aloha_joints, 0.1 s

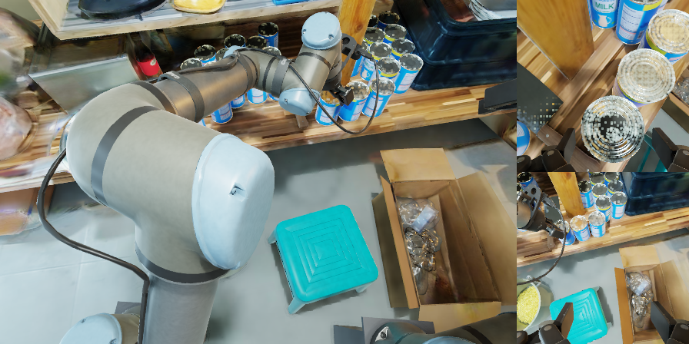R joints -73 -55 -112 -78 84 16, 376 -359 415, 45 1 -89, -2 -100 -2, 87. L joints -113 -128 -80 -39 84 17, 673 -162 115, 31 -27 -91, -66 -75 0, 87. Camera 80 -4 763, 45 6 -89, 6 -100 -4
[-1.971, -2.241, -1.402, -0.689, 1.460, 0.291, 0.99, -1.273, -0.965, -1.954, -1.360, 1.463, 0.283, 1.00]

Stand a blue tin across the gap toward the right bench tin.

[-1.965, -2.207, -1.414, -0.711, 1.457, 0.296, 1.00, -1.273, -0.965, -1.954, -1.360, 1.463, 0.283, 1.00]
